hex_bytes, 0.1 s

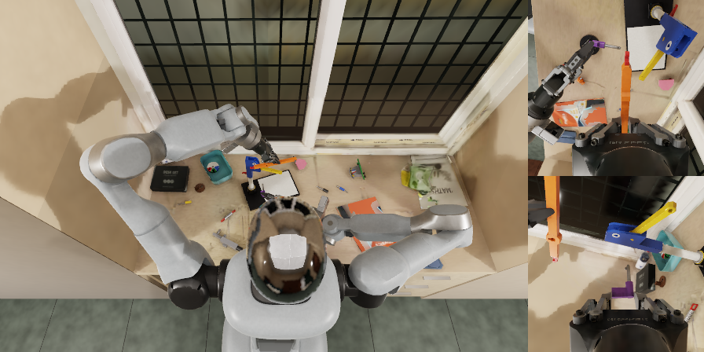R -17 1048 526, -84 16 52, 25 96 11, 33. L 35 926 603, 49 87 10, -23 2 97, 12. Camera 1309, -2 86 50, 100 2 0

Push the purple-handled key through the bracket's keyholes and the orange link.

8077BC852840859884FFF7A68398888407F088BFFF
